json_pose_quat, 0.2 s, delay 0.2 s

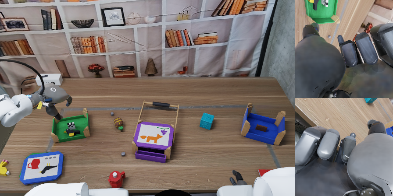R 297 -289 83, 98 21 -7, 7 -1 100, 36, tips -62 -140 232, -60 -187 231, -28 -136 138, -7 -141 132, 7 -152 120. L 546 383 228, 29 21 -93, 93 -28 23, 50, tips -70 137 222, -70 199 222, -32 148 126, -15 158 120, 5 162 111. Camera -182 47 963, 73 -2 -68, -4 -100 -1
{"right": {"position": [0.297, -0.289, 0.083], "rotation": [0.422, 0.466, 0.564, 0.535], "gripper": 0.036, "thumb": [-0.062, -0.140, 0.232], "index": [-0.060, -0.187, 0.231], "middle": [-0.028, -0.136, 0.138], "ring": [-0.007, -0.141, 0.132], "little": [0.007, -0.152, 0.120]}, "left": {"position": [0.546, 0.383, 0.228], "rotation": [0.007, 0.780, 0.599, 0.181], "gripper": 0.050, "thumb": [-0.070, 0.137, 0.222], "index": [-0.070, 0.199, 0.222], "middle": [-0.032, 0.148, 0.126], "ring": [-0.015, 0.158, 0.120], "little": [0.005, 0.162, 0.111]}}

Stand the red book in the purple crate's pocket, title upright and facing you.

{"right": {"position": [0.265, -0.343, 0.078], "rotation": [0.486, 0.522, 0.510, 0.481], "gripper": 0.038}, "left": {"gripper": 0.052}}
